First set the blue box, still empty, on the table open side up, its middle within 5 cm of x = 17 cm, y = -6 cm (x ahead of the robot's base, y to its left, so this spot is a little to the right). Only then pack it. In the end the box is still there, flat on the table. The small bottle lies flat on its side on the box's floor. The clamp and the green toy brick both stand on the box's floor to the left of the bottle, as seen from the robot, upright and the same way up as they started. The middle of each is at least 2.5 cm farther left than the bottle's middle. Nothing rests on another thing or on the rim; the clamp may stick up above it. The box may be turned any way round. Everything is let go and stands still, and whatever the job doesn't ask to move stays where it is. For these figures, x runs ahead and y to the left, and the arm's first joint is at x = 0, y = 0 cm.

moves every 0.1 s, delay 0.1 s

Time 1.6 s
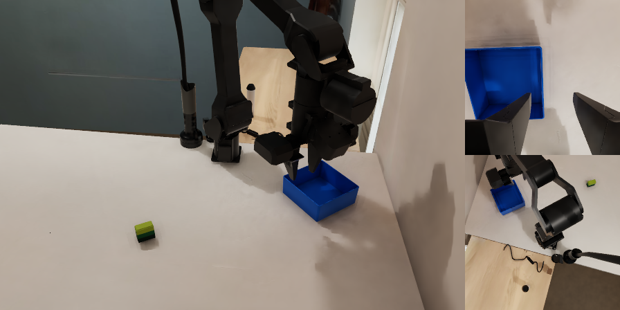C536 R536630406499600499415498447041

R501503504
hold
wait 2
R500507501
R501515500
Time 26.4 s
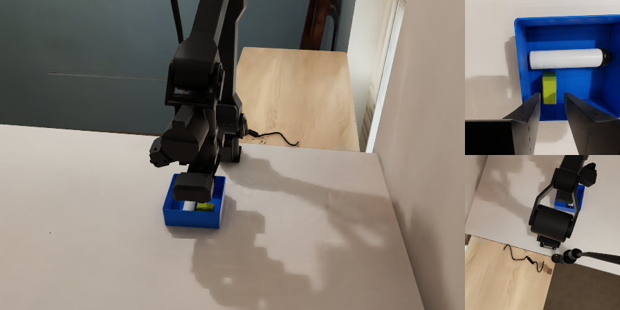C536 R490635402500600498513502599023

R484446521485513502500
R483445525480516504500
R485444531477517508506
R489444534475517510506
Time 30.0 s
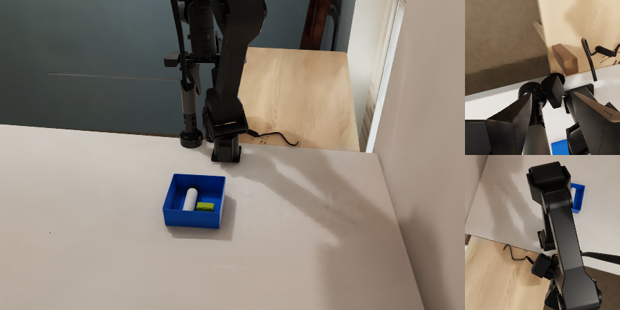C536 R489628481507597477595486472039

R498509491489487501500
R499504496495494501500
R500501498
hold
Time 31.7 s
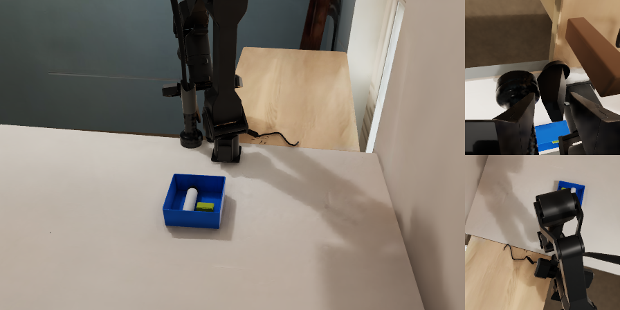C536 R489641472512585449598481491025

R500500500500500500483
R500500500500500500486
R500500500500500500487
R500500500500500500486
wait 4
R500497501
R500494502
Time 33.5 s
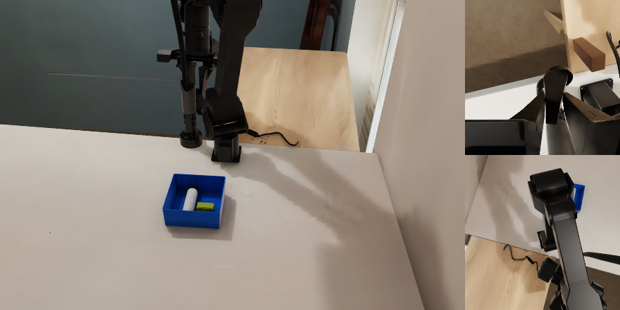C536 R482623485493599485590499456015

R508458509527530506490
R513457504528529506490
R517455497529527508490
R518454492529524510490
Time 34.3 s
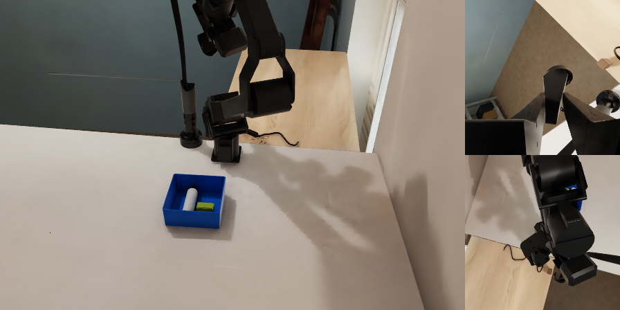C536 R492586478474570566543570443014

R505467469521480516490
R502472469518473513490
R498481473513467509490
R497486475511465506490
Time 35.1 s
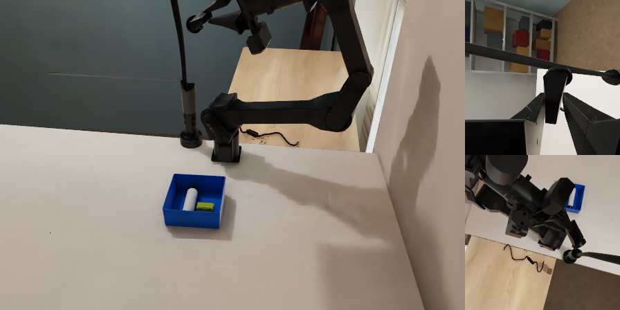C536 R491573459414538534543590505014

R491505478504461496490
R491508477505462494490
R490511474505462491490
R489512472505462489490
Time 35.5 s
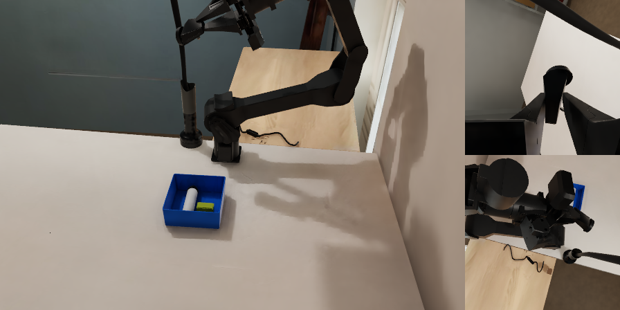C536 R487575449412545482536585537014

R488518469507465485490
R488522467508467483490
R489527465510470479490
R491530464512472477490
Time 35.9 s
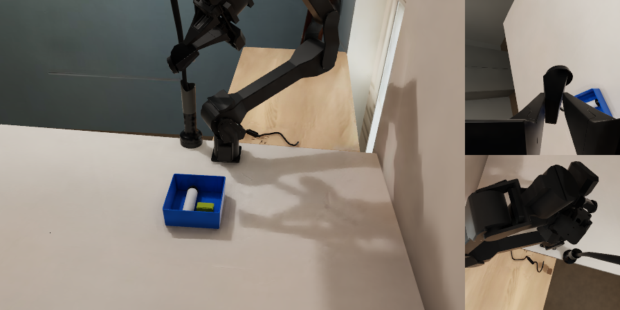C536 R482584436442567453532572562014

R493535465514476475490
R496539465515477473490
R500543468517480472490
R504545470518482472490
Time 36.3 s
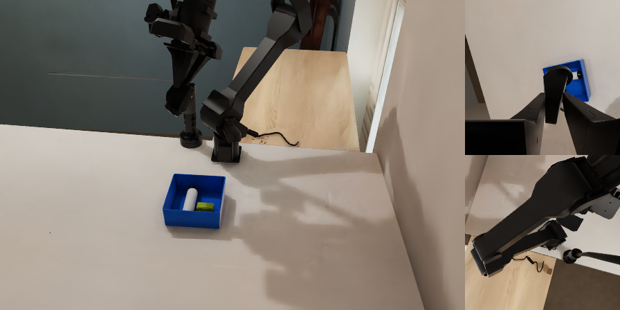C536 R480599422487590458529544585014

R510546472519484472490
R514547475520485472490
R517542480519487476490
R518536485517489480490
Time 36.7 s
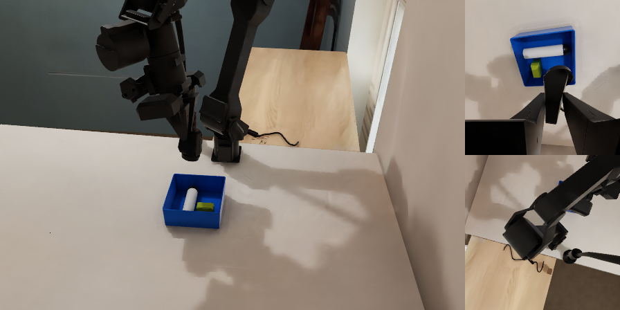C536 R485618412529595487520507598014

R515527490513492486490
R512520494510494490490
R506510497505497495490
R502504499
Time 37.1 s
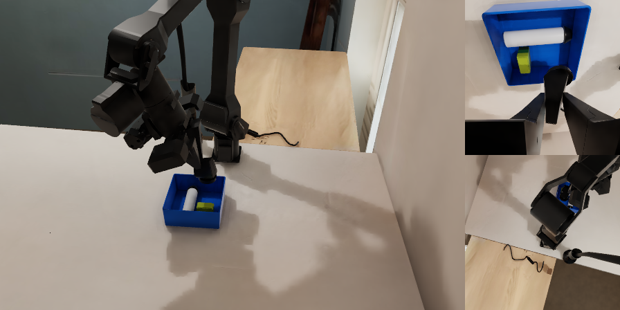C536 R489626409542591503511492599014

hold
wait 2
R501505500500496501490
R502509500499492501490
R503518499499489501490
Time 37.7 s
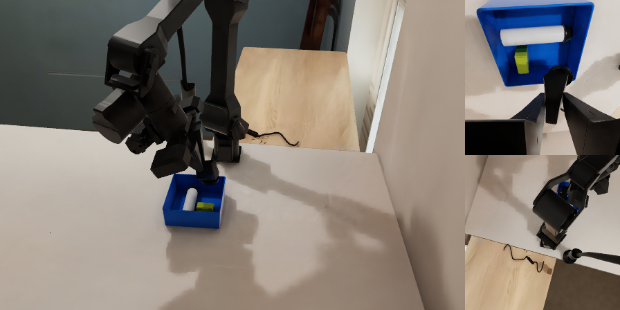C536 R490628409543590506506491599014

R502525499499489501490
R502526500500494500490
R500523500
R500514501
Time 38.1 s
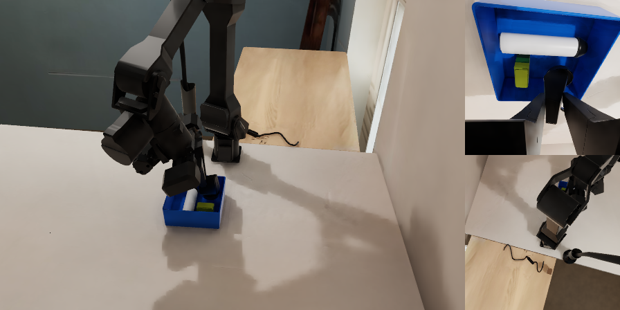C536 R491638409541591509497492600014

R500508500
R501502500500499500514
R501501500500499500514
R500500500500500500514
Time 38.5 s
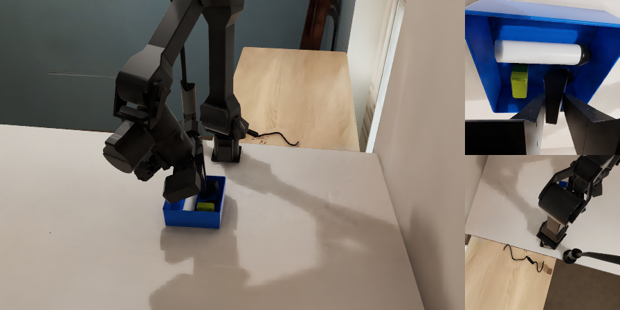C536 R491640409541591509496492600030

hold
hold
hold
hold
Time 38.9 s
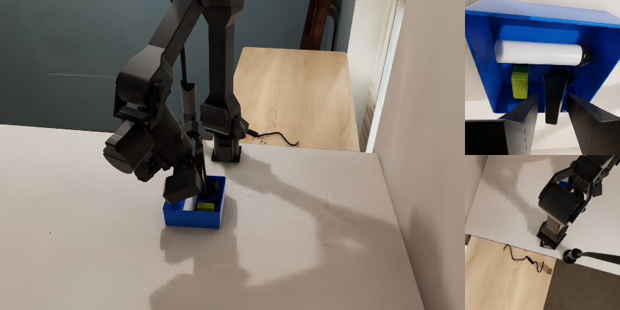C536 R491640409541591509497492600027

R497495499
R495490498
R492478497499499505505
R490468497499499509505
R490460498498500514512
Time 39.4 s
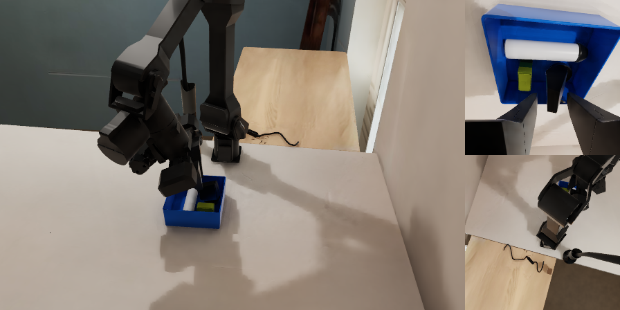C536 R488632407536593508496493600032

R491457499498500517509
R494465500497500515510
R497474502497501512500
R499487502499501506500
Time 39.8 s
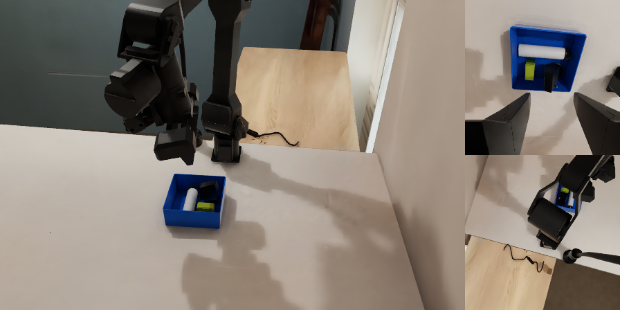C536 R485618407517598505497496600045

R500495500
hold
hold
hold
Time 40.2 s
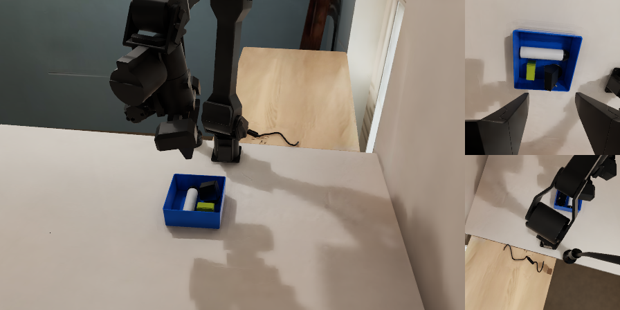C536 R485617408515599505498495600045

hold
hold
hold
hold
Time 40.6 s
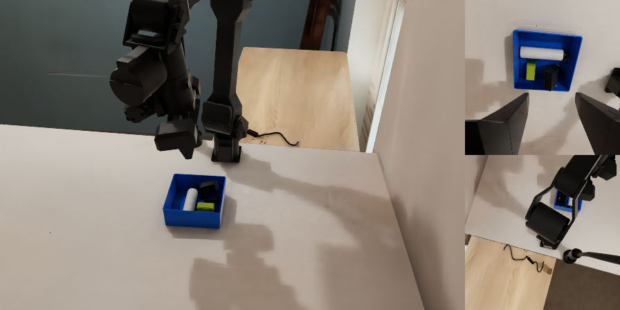C536 R485617408515599505498495600045

hold
hold
hold
hold
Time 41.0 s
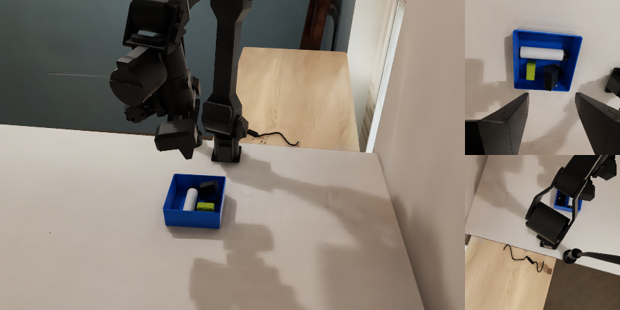C536 R485617408515599505498495600045

hold
hold
hold
hold
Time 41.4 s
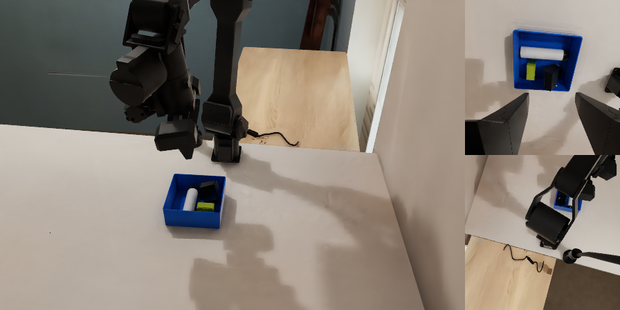C536 R485617407515599505498495600045

done
